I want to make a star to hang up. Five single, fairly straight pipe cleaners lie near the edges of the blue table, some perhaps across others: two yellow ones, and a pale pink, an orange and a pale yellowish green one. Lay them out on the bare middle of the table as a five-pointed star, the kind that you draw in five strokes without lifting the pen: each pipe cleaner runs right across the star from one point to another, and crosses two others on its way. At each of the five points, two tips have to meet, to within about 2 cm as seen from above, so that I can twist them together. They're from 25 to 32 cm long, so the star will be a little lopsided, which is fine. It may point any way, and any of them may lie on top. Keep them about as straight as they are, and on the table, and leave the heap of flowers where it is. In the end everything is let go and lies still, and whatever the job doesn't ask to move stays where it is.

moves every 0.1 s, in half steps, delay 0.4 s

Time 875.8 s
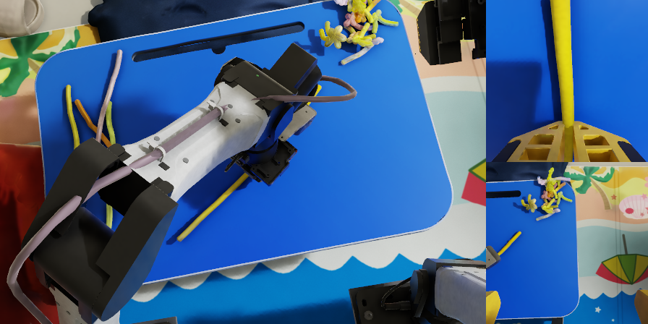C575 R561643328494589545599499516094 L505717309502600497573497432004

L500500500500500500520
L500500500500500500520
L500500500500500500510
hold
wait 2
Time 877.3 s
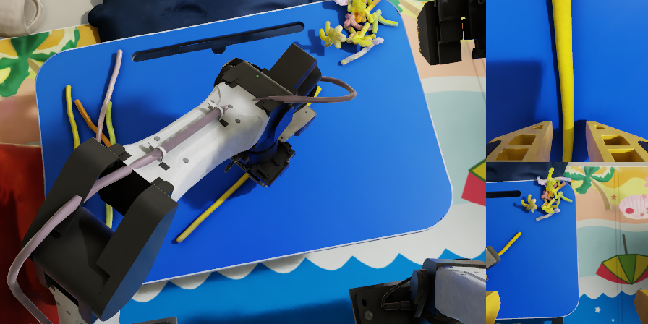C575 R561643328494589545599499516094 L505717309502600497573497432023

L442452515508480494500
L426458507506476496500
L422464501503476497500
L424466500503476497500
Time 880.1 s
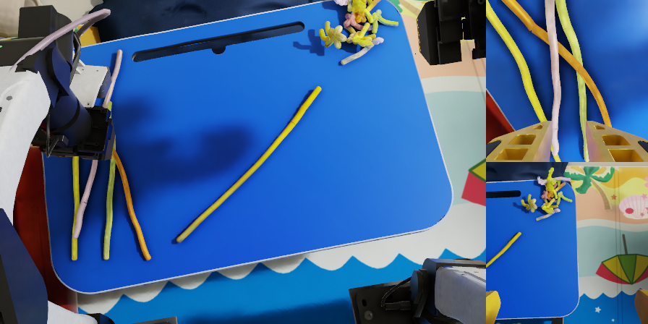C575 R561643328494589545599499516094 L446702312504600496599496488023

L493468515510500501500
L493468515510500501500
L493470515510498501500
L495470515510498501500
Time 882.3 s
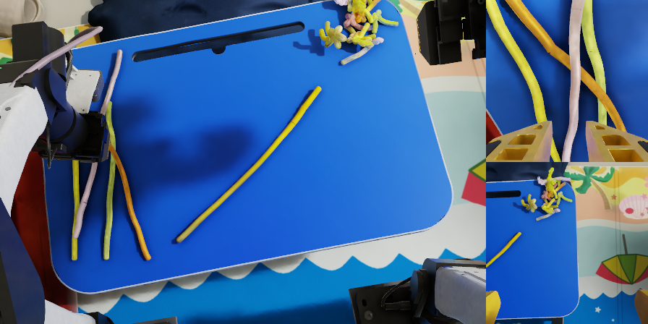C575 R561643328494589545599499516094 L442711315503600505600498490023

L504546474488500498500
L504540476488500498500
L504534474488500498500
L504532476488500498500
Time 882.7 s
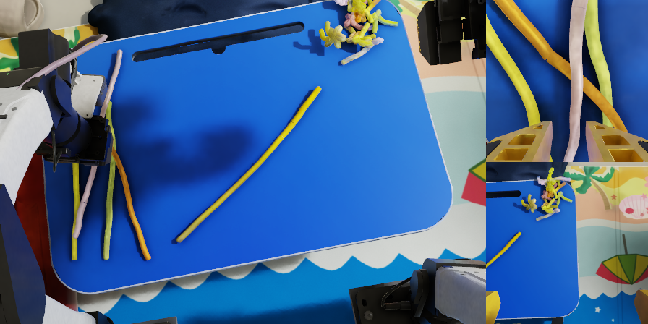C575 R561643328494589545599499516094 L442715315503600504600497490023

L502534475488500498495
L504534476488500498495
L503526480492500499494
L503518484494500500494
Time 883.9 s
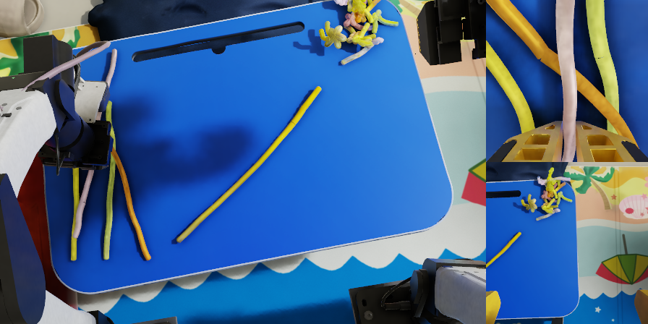C575 R561643328494589545599499516094 L442718314503600503600497490005

L501462504
L499444508502500501507
L514426515506500502500
L528410518508500501500
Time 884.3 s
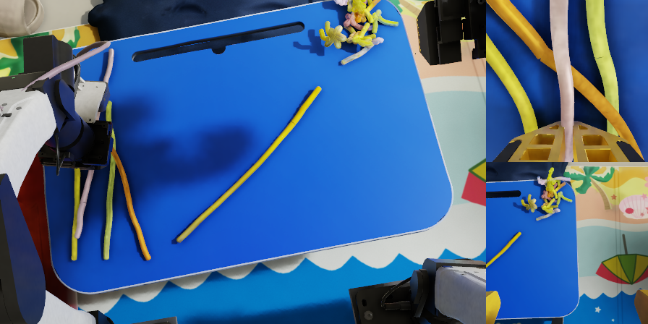C575 R561643328494589545599499516094 L442718314503600502600497491003

L523422525512498502500
L517442531516498501500
L506460525515496501500
L506464521512498502500
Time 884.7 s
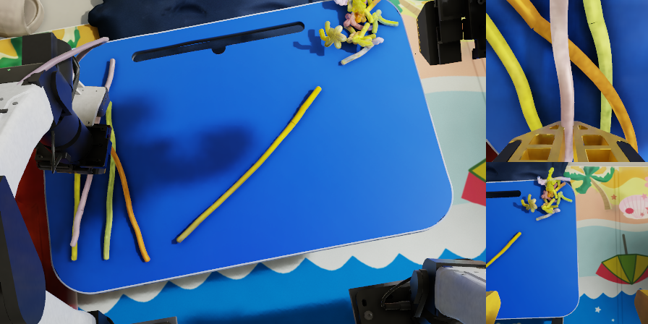C575 R561643328494589545599499516094 L443714309504600493599495491003

L506464521512498502500
L505466523512498502500
L504470520513498500500
L503482511508500501500
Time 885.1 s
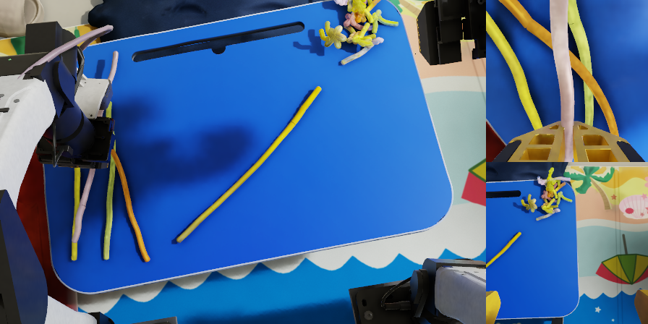C575 R561643328494589545599499516094 L445710310504600494599496491003

L501492503
hold
hold
hold
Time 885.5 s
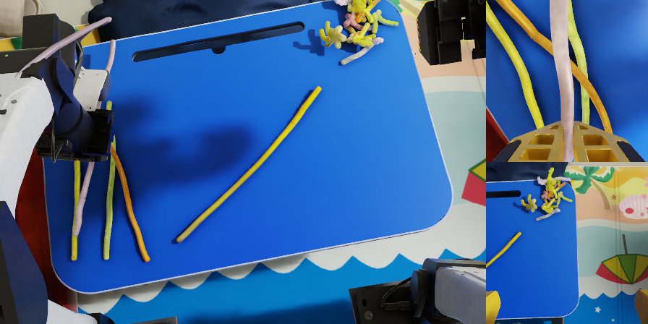C575 R561643328494589545599499516094 L445706313503600499600496491003

L509498503500508500500
L517498506500514500500
L535500509500528500500
L545502511498540499500
L551506513498550499500
L551510513496552501500
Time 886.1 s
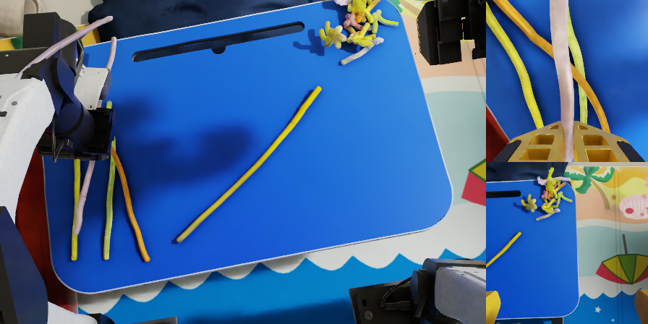C575 R561643328494589545599499516094 L446706313503600500599497490003

L551516511494554500500
L552520509493554502500
L552522509493554502500
L551522511493554502500
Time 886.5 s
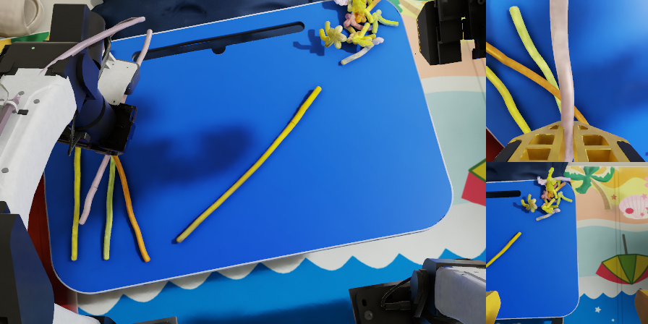C575 R561643328494589545599499516094 L454703316504600502596497471003

L554528514493554502500
L558532515492554504500
L562536516492554504500
L561538518492554504500
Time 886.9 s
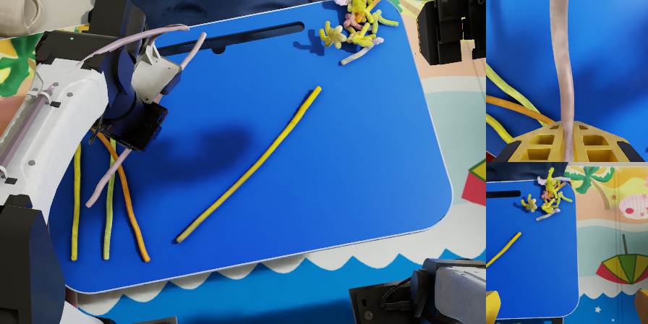C575 R561643328494589545599499516094 L464703318504600502584498446003

L557538519492552504500
L551538517492548504500
L538534513495540503500
L526540504495530503500
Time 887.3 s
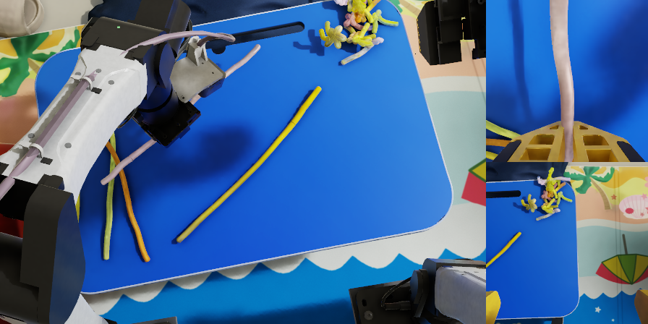C575 R561643328494589545599499516094 L475705321503600500567498426003

L516546501495524503500
L515548501495518503500
L509548497492516504500
L504544493492512504500
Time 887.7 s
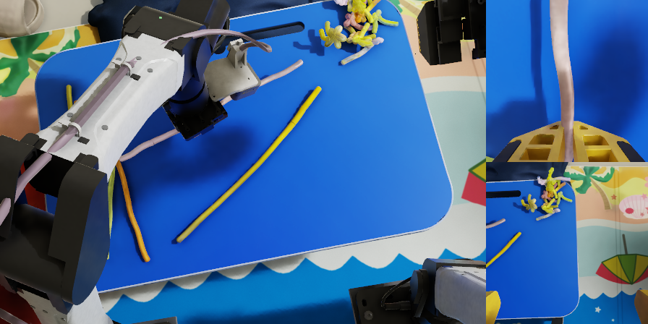C575 R561643328494589545599499516094 L483707324503600499549497413003

L501544492492508504500
L497546491492506504500
L494550485492504504500
L492556480490504505500
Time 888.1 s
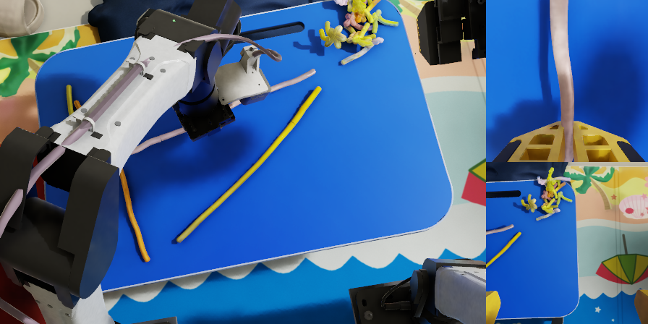C575 R561643328494589545599499516094 L486710325503600499542498409003

L491554476487504506500
L491548478487504506500
L490544480490504505500
L490542480490504505500
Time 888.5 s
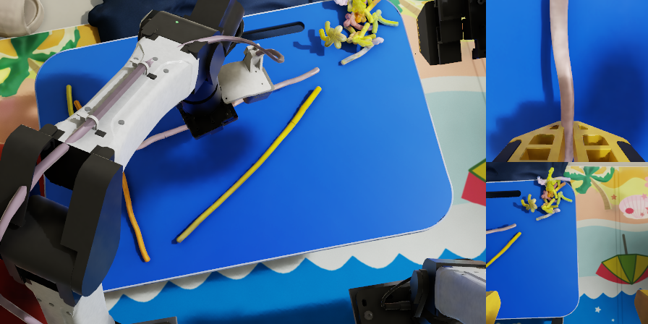C575 R561643328494589545599499516094 L487711326504600501541499409003

L490542480490504505500
L490540480490504505500
L491534482490504505500
L495520490494502504500
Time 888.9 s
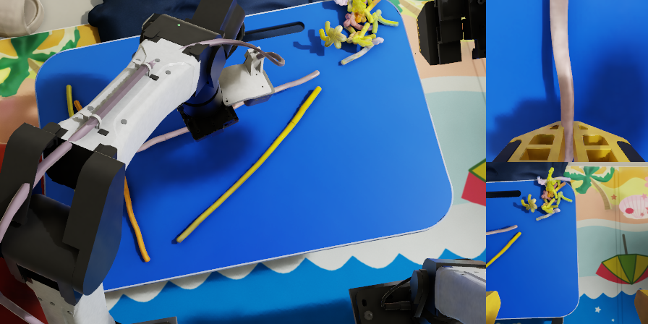C575 R561643328494589545599499516094 L487712326504600501541499409003

L499508497
hold
hold
hold
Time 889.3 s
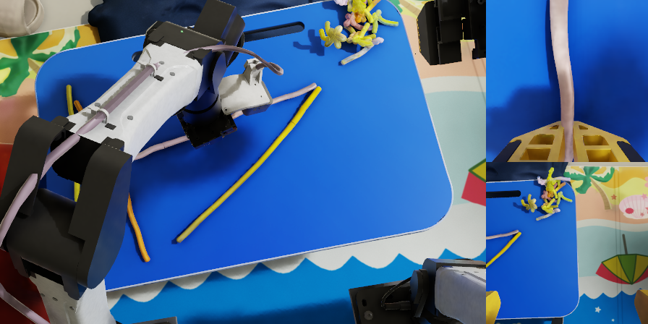C575 R561643328494589545599499516094 L486717323502600496540496408003

hold
L500502500498500499520
L500500500500500500520
L500500500500500500511
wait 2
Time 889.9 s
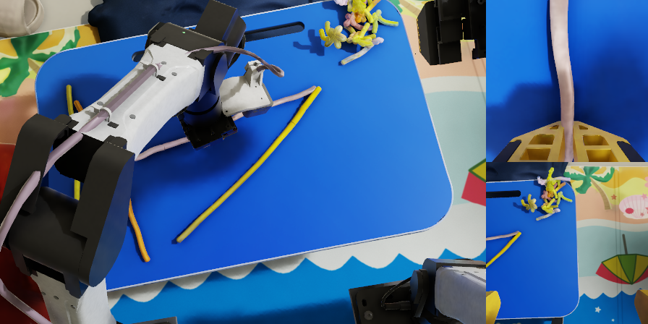C575 R561643328494589545599499516094 L486717323501600496539496408008

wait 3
L503486509503500497500
L507474517506500496500
L507442517506500496500
L505412516507500498500
L501420517509492497500
L496436513515484494500
L484448499512468496500
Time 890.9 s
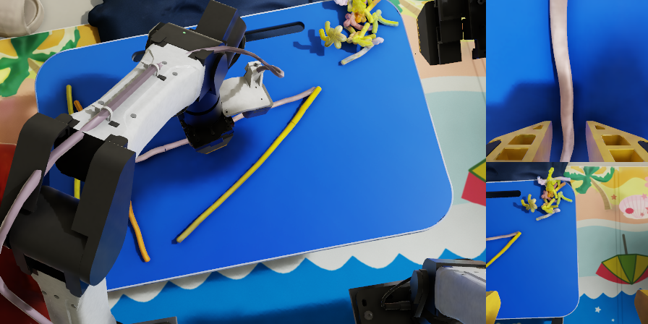C575 R561643328494589545599499516094 L486717322501600495539495408023

L472454482509456497500
L462464468505446497500
L456468466504442499500
L456470466504438499500
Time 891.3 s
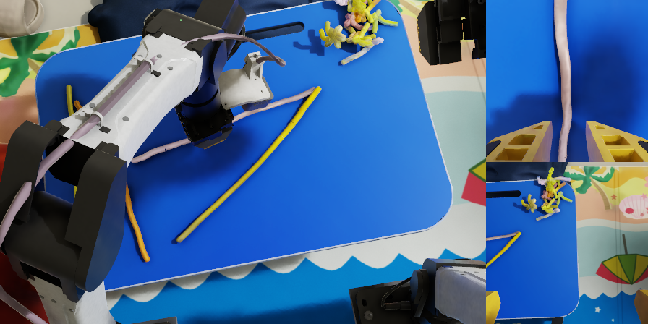C575 R561643328494589545599499516094 L486711322501600495541495409023

L456468466504438499500
L454468466505438497500
L454470466505438497500
L457472465503438499500
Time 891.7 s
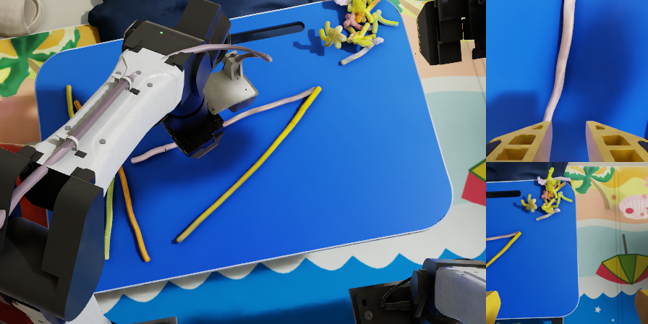C575 R561643328494589545599499516094 L482708317502600496560496420023

L459474465503438499500
L458474463503438499500
L458474463503438499500
L458474463504438499500
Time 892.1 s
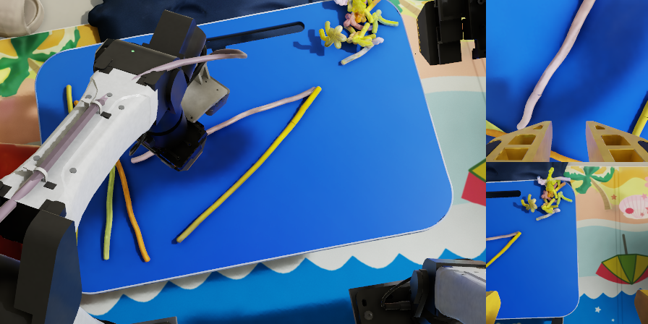C575 R561643328494589545599499516094 L475705312502600498580497440023

L458476463504438499500
L458476461503438499500
L461478466503442499500
L472482476503456499500
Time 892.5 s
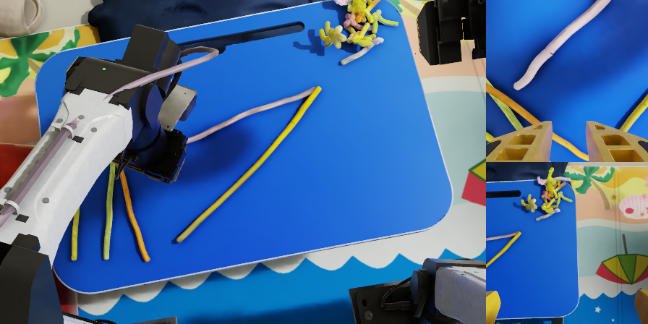C575 R561643328494589545599499516094 L469703306502600498593497465023

L476484477503462499500
L478484478503466499500
L478484478503466499500
L481486481503470499500
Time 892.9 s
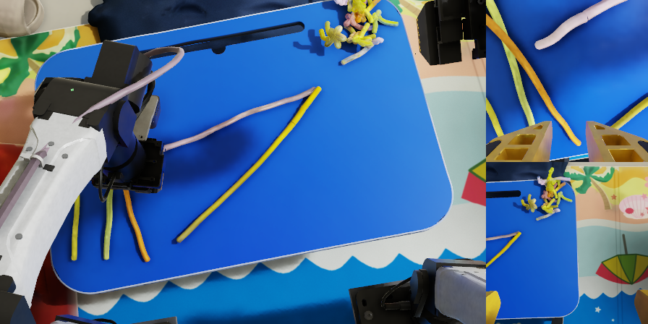C575 R561643328494589545599499516094 L463701300503600499600497491023

L483488482503474499500
L485488482503476499500
L484486484503476499500
L484486484503476499500
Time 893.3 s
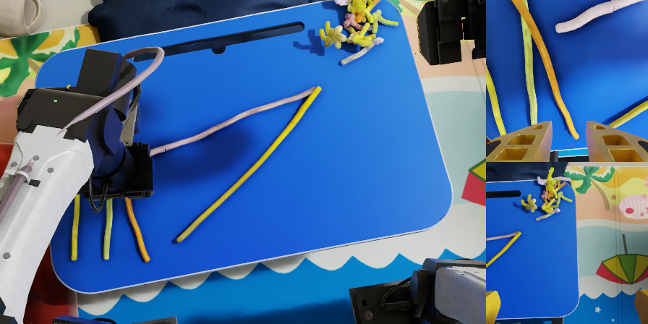C575 R561643328494589545599499516094 L460700298503600499600498506023

L487488487503482499500
L491490491501486498500
L494490492501490498500
L496490492501492498500
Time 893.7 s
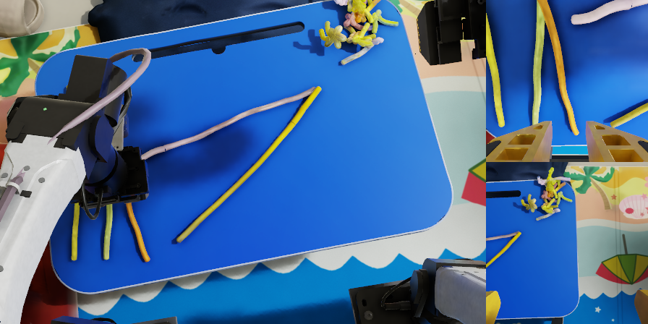C575 R561643328494589545599499516094 L458700296503600500599498515023

L496490494503494499500
L496490494503494499500
L497492497503494499500
L499496497
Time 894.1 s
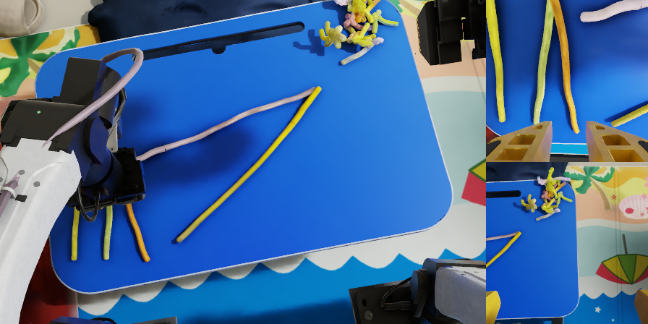C575 R561643328494589545599499516094 L457700295502600500598498519023

hold
hold
hold
hold
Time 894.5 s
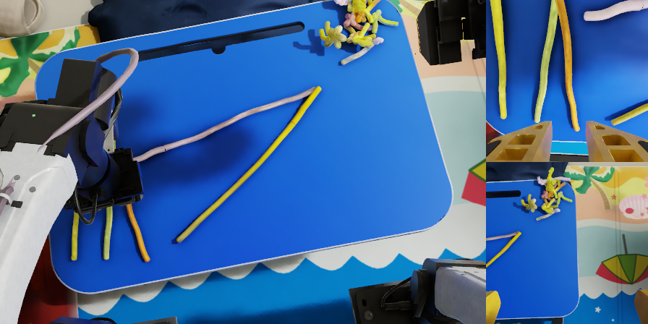C575 R561643328494589545599499516094 L457698295503600501598497521023

hold
L501518498
L501536496
L501556498
L502566501500502500500
L501568498
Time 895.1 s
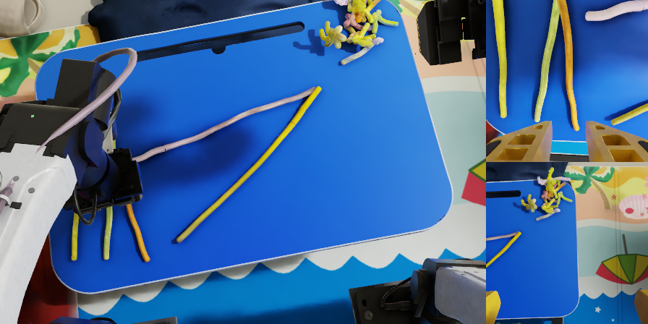C575 R561643328494589545599499516094 L457699294503600500598497522023

L501568496
L501556496
L501544498
L502536501
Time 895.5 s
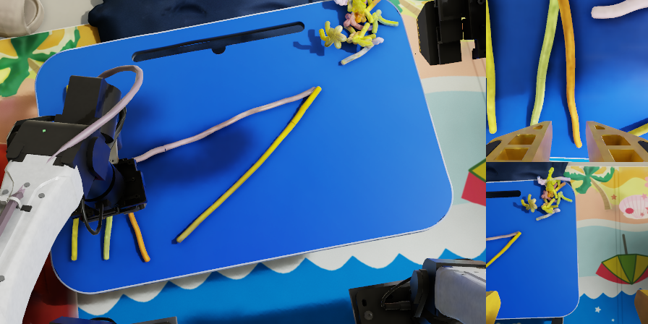C575 R561643328494589545599499516094 L456707293503600502597497522023

L501534503
L502530501
L502528501
L502520501
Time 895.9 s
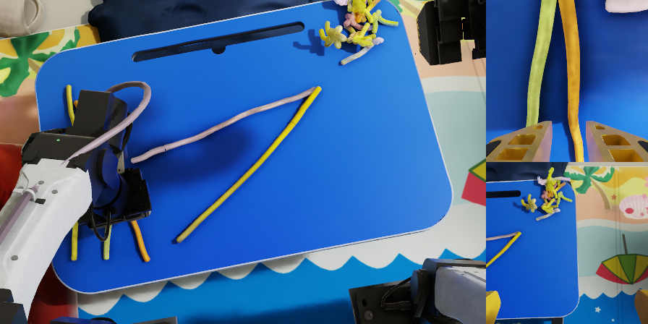C575 R561643328494589545599499516094 L456715293502600501597497522023

L502516501
L502516501
L502516501
L502516501498502499495
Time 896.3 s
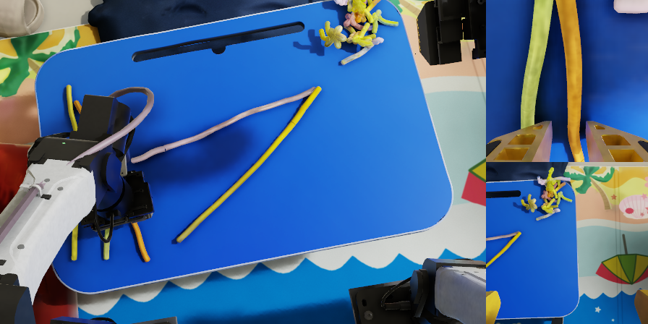C575 R561643328494589545599499516094 L456718293502600501597497522023

L502516501498502499495
L502516501498502499494
L503516499496502501494
L503516499496502501494
L503516497496502501495
L503516497496502501495
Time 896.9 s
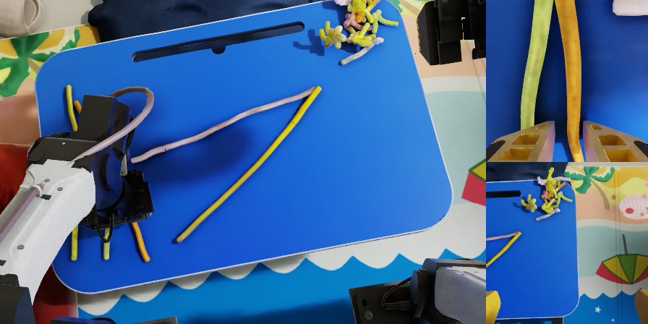C575 R561643328494589545599499516094 L456718293503600501597497522018

L502512494496502501495
L503512492494502500495
L503512492494502500495
L504494501496502499500
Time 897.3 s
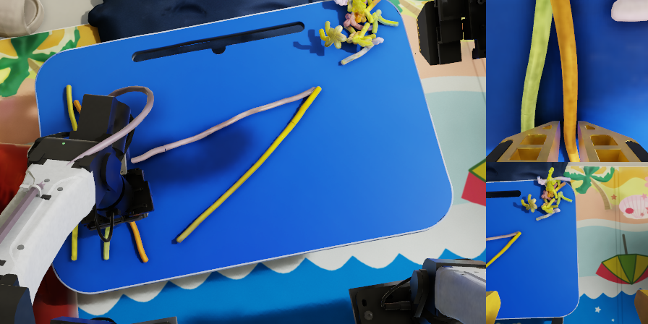C575 R561643328494589545599499516094 L456718294502600502597497522010

L504476512501502498500
L506458515501502498507
L507440523507502498500
L522424524507502498500
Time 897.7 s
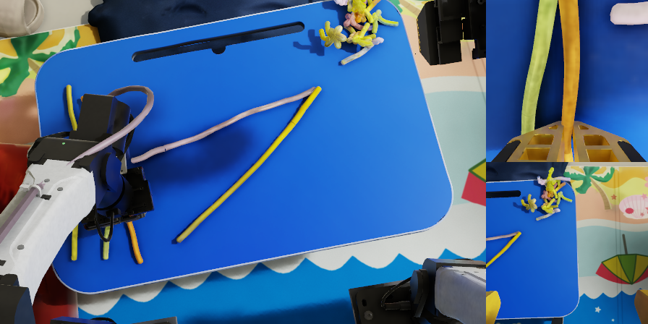C575 R561643328494589545599499516094 L456718294502600503597497522004

L534416520507502498500
L530438523509502499500
L521462526511500497500
L512476521509500497500
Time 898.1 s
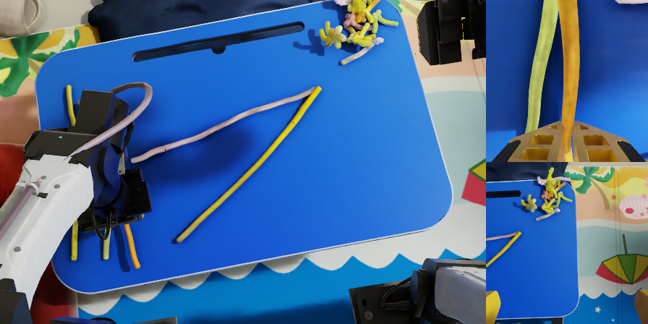C575 R561643328494589545599499516094 L456714291502600497597499522004

L511478518507500498500
L511478518507502498500
L511478518509502499500
L508484515507502498500
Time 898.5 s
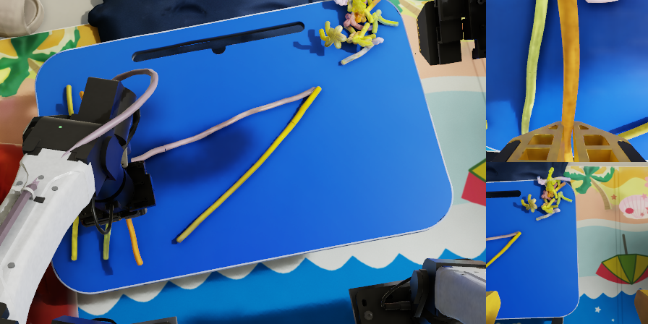C575 R561643328494589545599499516094 L459708292502600497598499522004

L504490508
L503494505
hold
hold
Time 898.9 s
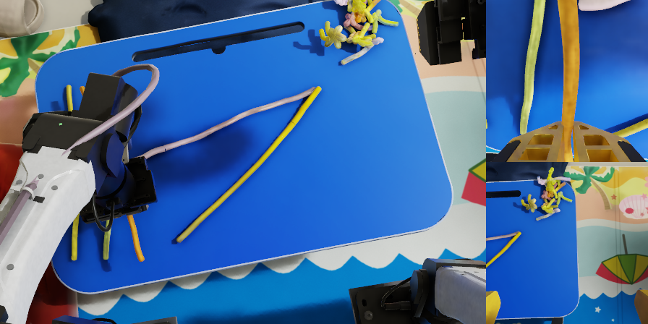C575 R561643328494589545599499516094 L459706293502600499598498522004

hold
hold
L514500503500498500500
L525500506500494500500
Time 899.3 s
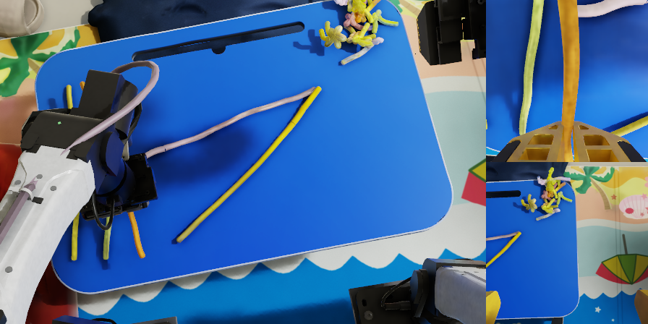C575 R561643328494589545599499516094 L460705294502600500598498522004

L549502512500488500500
L563504515498482499500
L569510515496478501500
L571512515496474501500
L572512518496472501500
L573512520497472501500
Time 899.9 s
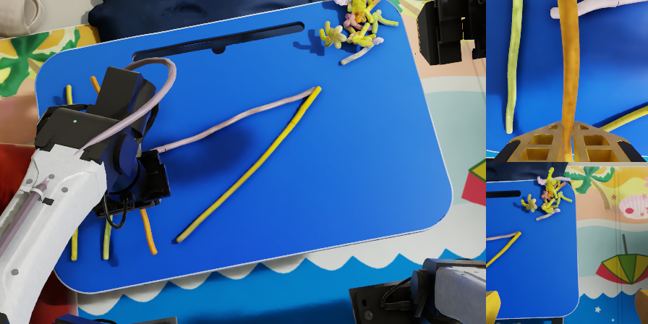C575 R561643328494589545599499516094 L466704296503600502598497522004

L573516522497472503500
L573518522497474503500
L571522521497474503500
L571524521497476501500
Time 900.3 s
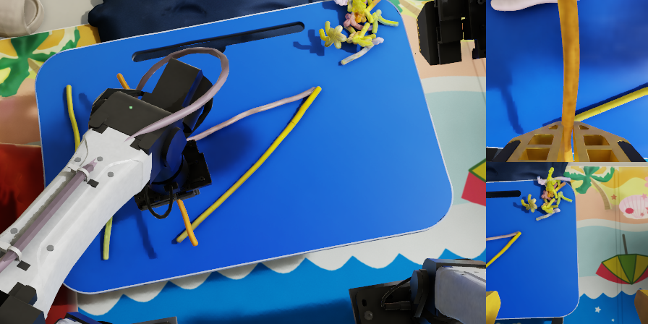C575 R561643328494589545599499516094 L478704298503600502596497529004

L571526520497478501500
L573526522497478501500
L569528521497478503500
L561528518497480503500
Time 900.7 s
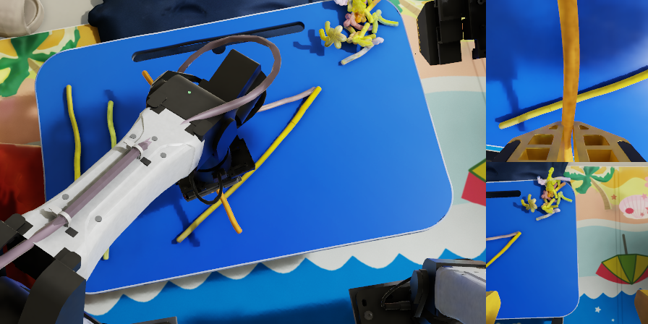C575 R561643328494589545599499516094 L492704301502600501593497538004

L546526513497484503500
L529534508496486505500
L518540504496488505500
L512544502496492505500
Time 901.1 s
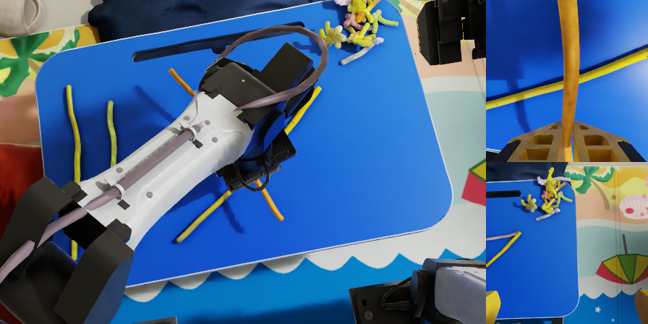C575 R561643328494589545599499516094 L504706305503600502589496545004

L509540505499494504500
L503538503498496506500
L496540501496496505500
L492542499496498505500
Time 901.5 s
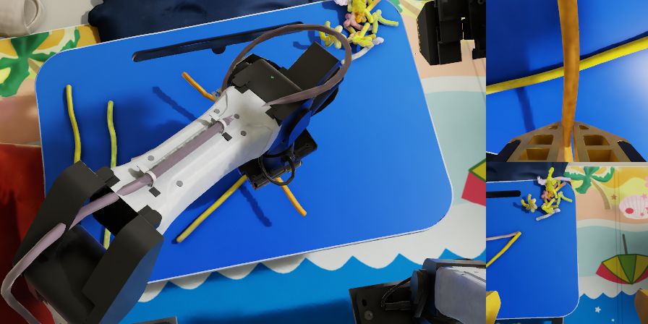C575 R561643328494589545599499516094 L510708306503600502587496550004

L489544496496498505500
L484546492493498508500
L479546487492498510500
L479544487492498510500
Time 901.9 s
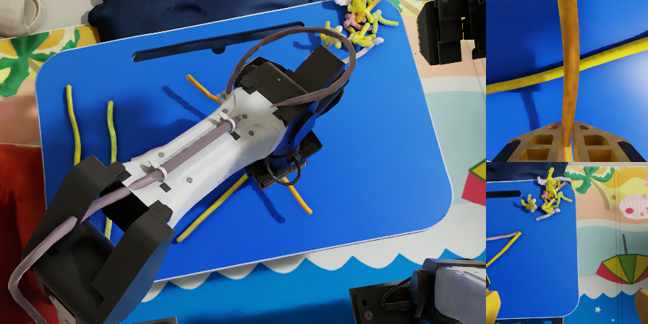C575 R561643328494589545599499516094 L512710307504600503586495551004

L479540487492498510500
L480538489493498508500
L480538489493498508500
L484532491493498508500
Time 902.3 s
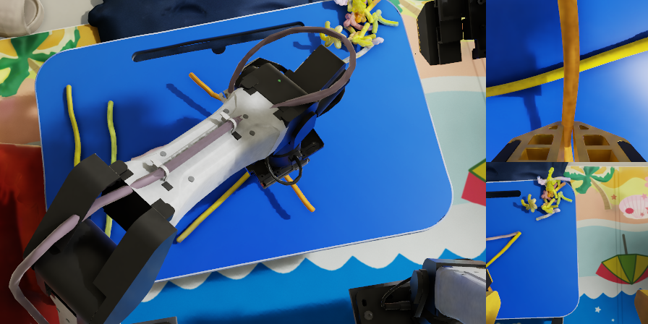C575 R561643328494589545599499516094 L513711308505600504586494551004

L489518496496498505500
L494506500
hold
hold
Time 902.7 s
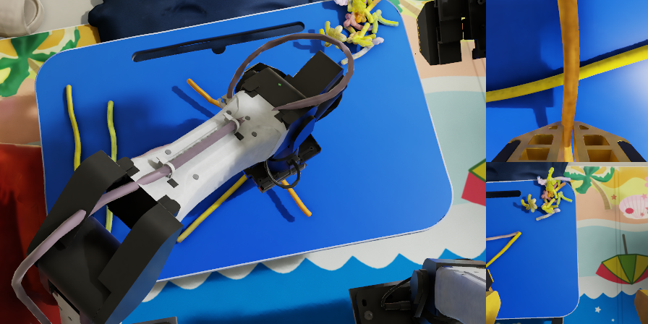C575 R561643328494589545599499516094 L511714306503600501586497552004

hold
hold
L499500502502500501520
L499500502502500501520
